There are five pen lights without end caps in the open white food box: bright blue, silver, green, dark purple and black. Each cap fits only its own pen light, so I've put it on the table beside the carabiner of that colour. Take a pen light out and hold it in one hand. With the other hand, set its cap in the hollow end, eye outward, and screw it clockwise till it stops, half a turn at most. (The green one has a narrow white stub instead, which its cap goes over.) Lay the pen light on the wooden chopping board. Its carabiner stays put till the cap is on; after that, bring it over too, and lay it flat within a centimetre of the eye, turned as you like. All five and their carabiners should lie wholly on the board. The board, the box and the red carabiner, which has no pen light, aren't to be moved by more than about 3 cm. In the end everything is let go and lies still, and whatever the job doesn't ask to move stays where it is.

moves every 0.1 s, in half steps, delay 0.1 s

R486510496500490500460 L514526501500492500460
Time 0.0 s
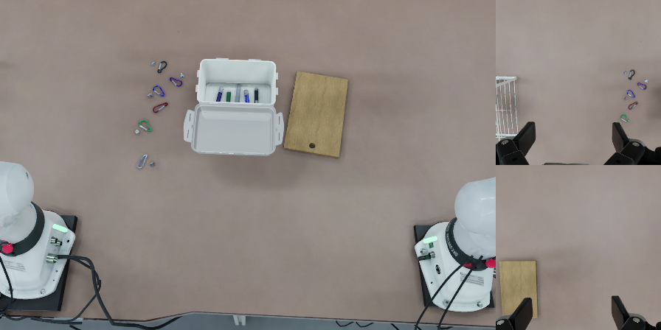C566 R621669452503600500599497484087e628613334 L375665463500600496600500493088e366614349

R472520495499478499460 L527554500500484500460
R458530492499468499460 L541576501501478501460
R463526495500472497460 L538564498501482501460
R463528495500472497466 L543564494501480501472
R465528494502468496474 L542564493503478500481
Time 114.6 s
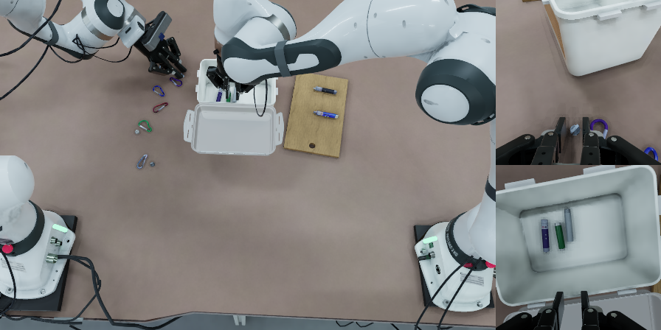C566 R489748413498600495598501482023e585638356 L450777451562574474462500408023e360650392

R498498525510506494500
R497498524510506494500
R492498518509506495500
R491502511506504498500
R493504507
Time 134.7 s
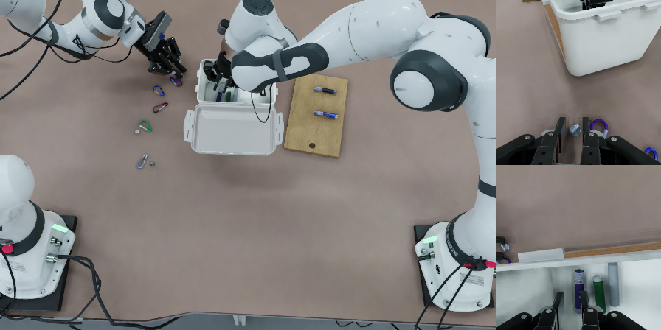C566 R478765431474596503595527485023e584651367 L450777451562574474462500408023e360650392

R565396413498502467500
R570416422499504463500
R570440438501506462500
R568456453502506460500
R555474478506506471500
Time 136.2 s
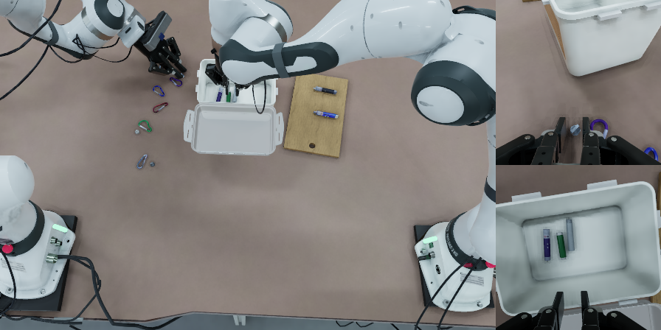C566 R489747416500600500599500484023e584639356 L450777451562574474462500408023e360650392

R504502499
R504506499
R503506497
R501504499
hold
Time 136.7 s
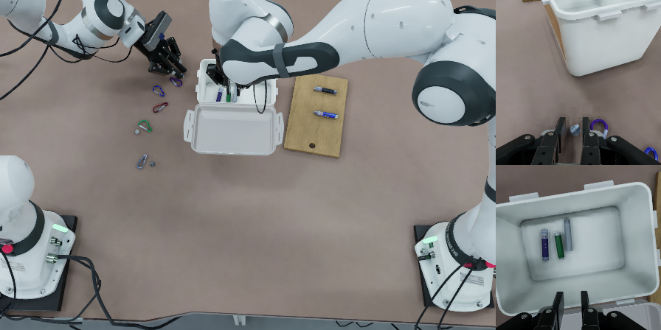C566 R490748416501600499599499484023e585638356 L450777451562574474462500408023e360650392

hold
hold
hold
hold
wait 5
L500502500
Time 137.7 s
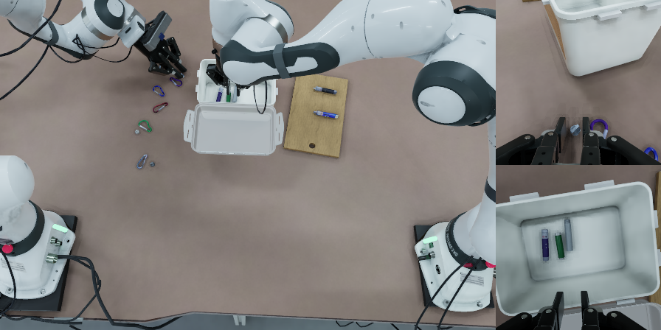C566 R490748416501600500599499483023e585638356 L450777451562574474462500408023e360650392

L500506500
L500508500
L500508500
L499508501
L500508503
L498508504
L498508504
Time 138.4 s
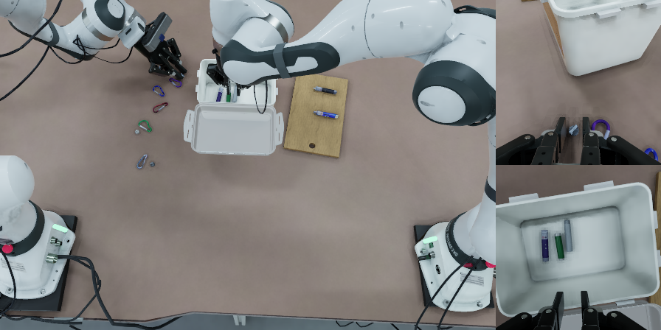C566 R490748416500600500599500483023e585638356 L450778451562574474462500408023e360651393

L498510504
L498512504
L498512504
L498514504
L498516504
L497516503
L497518503
L499520501
L499516501501498501493
L497514503501498501493
L497512503501498501477
L499508501501498501484
L499508501501498501485
L499506501501498501489
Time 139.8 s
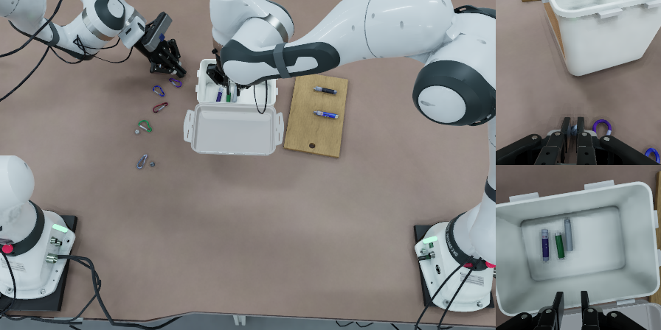C566 R490748416500600500599500483023e585638356 L450778451562574474462500408011e360650392

L499504501501498501489
L499502501501498501489
L488478511505498512490
L479454521510498520490
L464446535515498535490
L449444542520500549490
L439450546523500559490
L439452546523500562490
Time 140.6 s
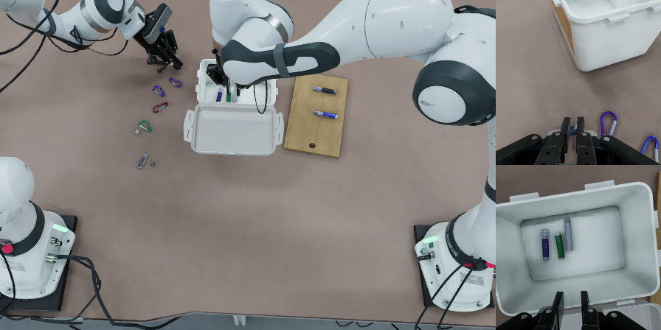C566 R490748416500600500599500484023e585638356 L446772457551583479461501408011e365645389

L439458549525498561490
L436462551523498559490
L433472554523498559490
L430478557522498558490
L430484560523496557490
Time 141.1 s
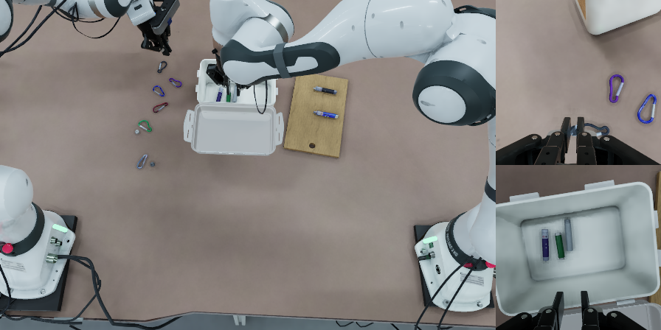C566 R490748416500600500599500484023e585638356 L436767466520598492460500408011e377638383

L431490561523496557490
L434496561523496557490
L438502563523498557490
L445510562526498557490
L451516562528498556490
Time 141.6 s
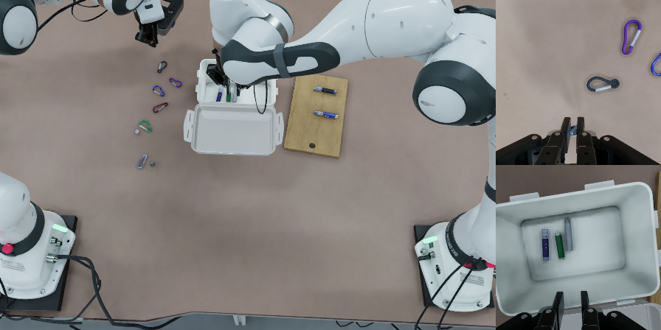C566 R490748416500600500599500484023e585638356 L425768474487599504460499408011e387640381

L458518558528498556490
L464514556528498556490
L470506553528498556490
L473498551529498557490
L477492550531498556490
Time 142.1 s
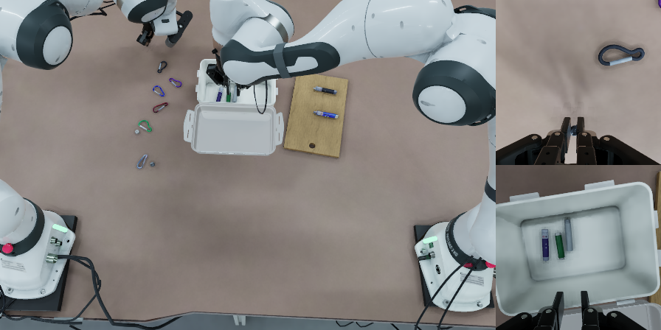C566 R490748416500600500599500484023e585638356 L418774479457589515461497408011e399648382

L480490547531500556490
L483488547532500554490
L484486546533502556490
L489488545531502547490
L492492542526502538490
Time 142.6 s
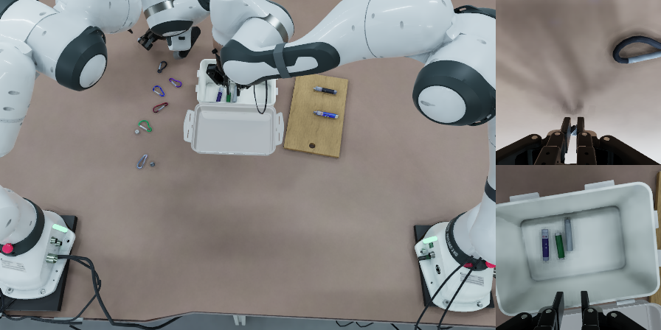C566 R490748416500600500599500484023e585638356 L415776482432569524462495408011e410658381

L495490539522502528490
L495488539519502518490
L495486537516502512490
L497490532515504508490
L498494528514504507490
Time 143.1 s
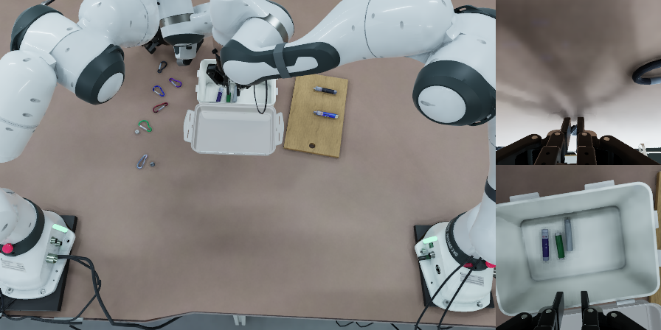C566 R490748416500600500599500484023e585638356 L414777484425561527463495407011e415666381

L498494525512504505490
L500494524512502505490
L500494524512502505490
L500494524512502505490
L500494524512504505490
L499494523511504504490
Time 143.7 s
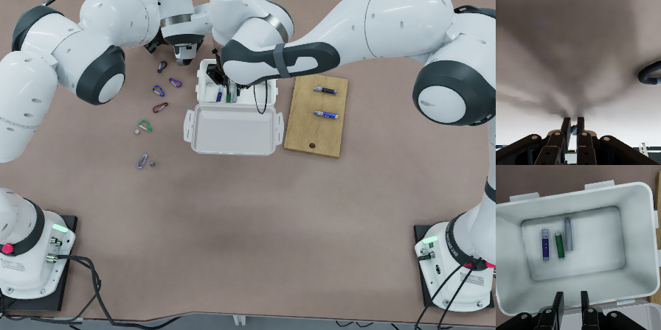C566 R490748416500600500599500484023e585638356 L414777484425560527463496407011e415667381

L499494523511504504490
L499494523511504504490
L502494520511504504490
L503494516508502501490
L506494510
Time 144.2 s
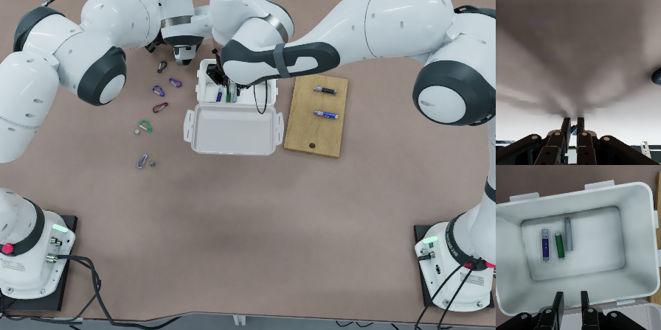C566 R490748416500600500599500484023e585638356 L413777486424557530462499407011e416667381

L505494506
L503494503
L500494500
L499494499
L499494499
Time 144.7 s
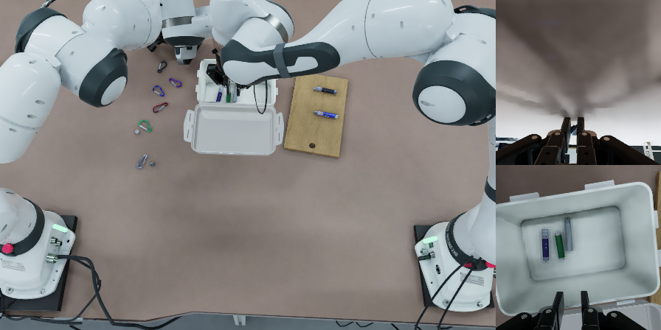C566 R490748416500600500599500484023e585638356 L414777487425557532462501408011e416668381

L499496499
L499496499
L499496499
L500496497
L499496496
L499496496
L499496496
L499496496
L499496496
L499498496
L499500496
L496500496
L496500496
R488520516502500509500 L498502494
R475542535503502516500 L496504496
R466562552504502523500 L496506496
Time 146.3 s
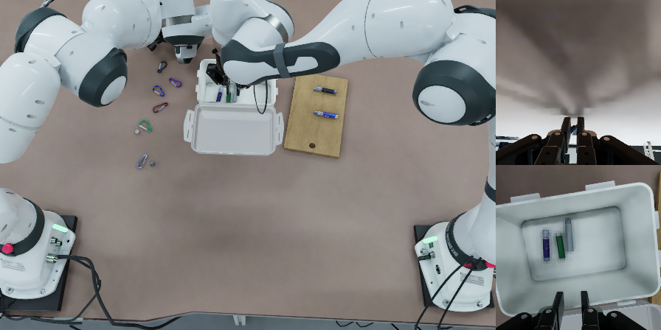C566 R489749417498600501599502484023e585639357 L414777487425558532462501408011e416668381

R472558541502502517500 L499506496
R468562542502502520500 L500506497
R461562543503502524500 L500506497
R453556547503502527500 L500506497
R464542532500502521500 L501506499
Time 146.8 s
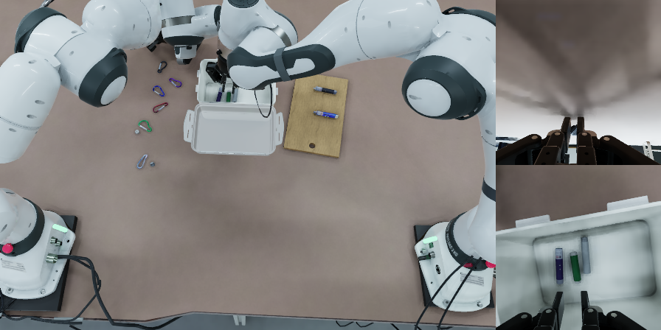C566 R484760426486599504597515483023e584644362 L414777487424557532462500408011e416668381

R475524517498502513500 L501506499
R478506506498500507500 L501506499
R476494500498500507500 L501506499
R477492499 L500504500
R480494499
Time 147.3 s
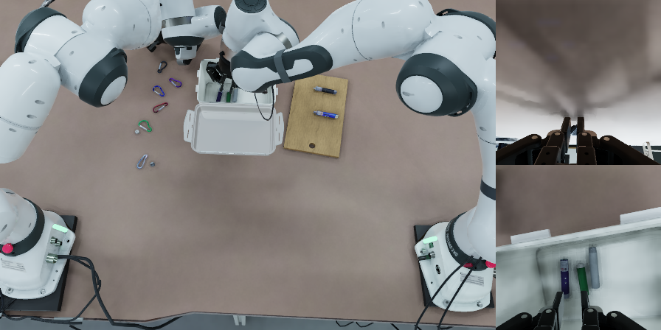C566 R483763429481598504596519482023e583647364 L414777487424558531462500408011e416668381

R487498501
R491502502
R494504502
R497506503
R499504501
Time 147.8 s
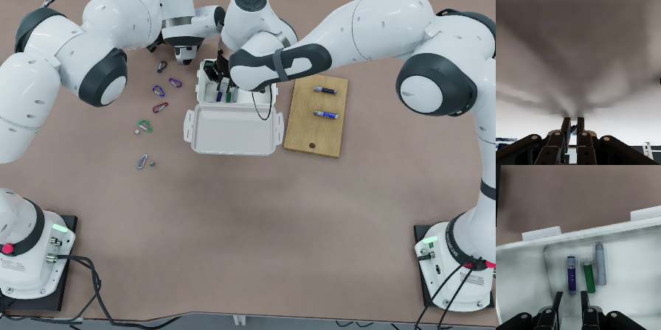C566 R481763429480598504596521482023e583648364 L414777487424558531462500408011e416668381

hold
hold
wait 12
L481480512499500496490
L459458523498500489490
L459448517496500474490
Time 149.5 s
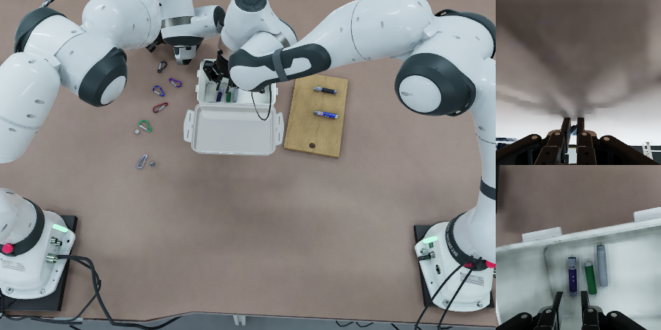C566 R481763429479598504596521482023e583648365 L412777488424558531462501407011e414665382

L464440505493500458490
L474440483487502450490
L484442458484500442490
L489452440481498442490
L491462430480498441490
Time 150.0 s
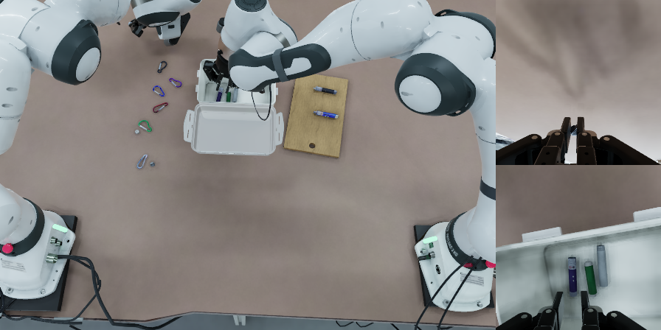C566 R481763429479598504596521482023e583648365 L407768493442576530464509407011e403653383

L493484429480498441490
L494502433481498439490
L495512440481496442490
L499516448481496442490
L503514455482496444490
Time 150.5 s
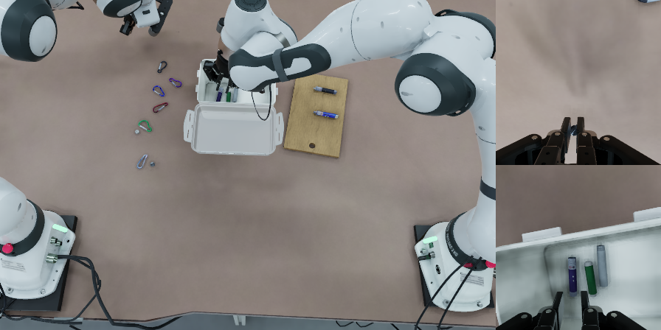C566 R481763429479598504596521482023e583648365 L406769486470593520471511405011e387641382

L505510461484496442490
L504506465484496442490
L503502468485496444490
L503498470483496445490
L506498473483494445490
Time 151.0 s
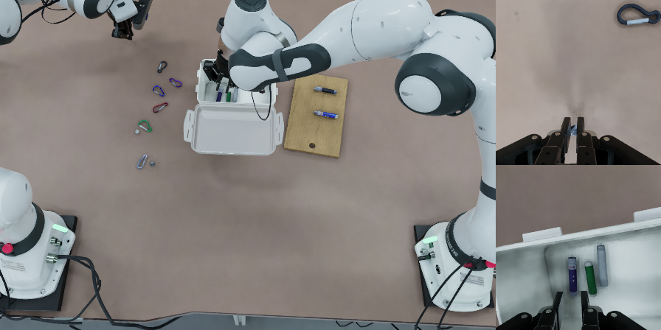C566 R481763429479598504596521482023e583648365 L405772483503600509478509403011e372640385

L509502476483494445490
L510508478482494446490
L511514477479496446490
L515514481479496446490
L518516490483498456490
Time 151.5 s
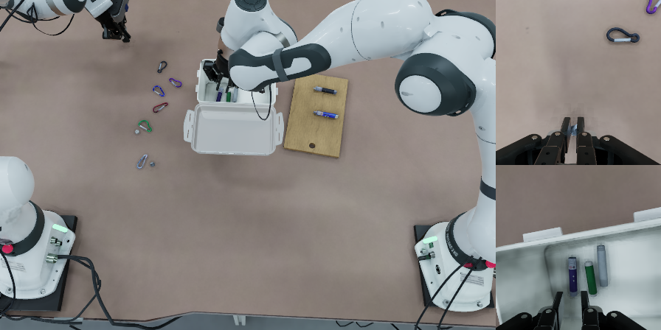C566 R481763429479598504596521482023e583648365 L404773480533594498485504401011e357643387

L519516497489498467490
L521518500492500475490
L527516497495500483490
L526514496497502487490
L522512494498502489490
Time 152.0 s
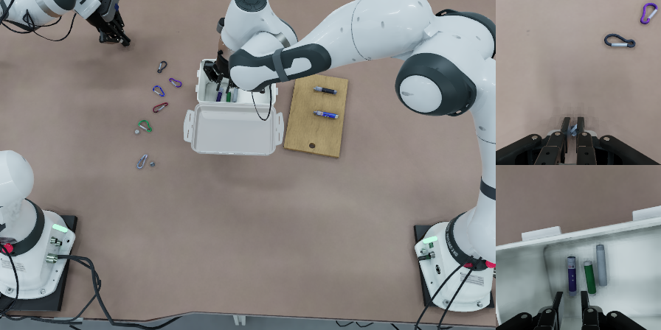C566 R481763428480598504596521482023e583648365 L404777480544590494486501401011e350648390

L517510495498502491490
L514506495498500491490
L514504495499500493490
L516504494499502493490
L515504492499502493490
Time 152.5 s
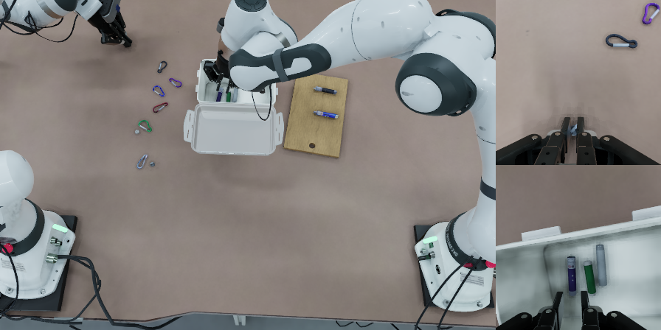C566 R481763429480598504596521482023e583648365 L405778480544590494486501401011e350649390

L515504492499502493490
L515504492499502493490
L513504494499500493490
L509504495
L506504495
L503504495
